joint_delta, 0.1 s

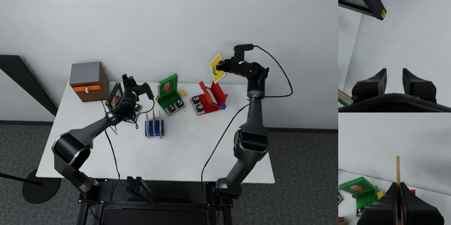R joints -9 107 -111 33 53 -32, 530 -285 329, 73 34 -59, 31 -94 -16, 5. L joints -34 96 -69 84 36 -28, 471 140 248, 91 10 -39, 34 33 88, 26. Camera -98 -50 1001, 47 1 -88, 3 -100 1

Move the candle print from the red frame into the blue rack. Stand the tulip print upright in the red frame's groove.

R473495519457518417495 L500500500500500500501
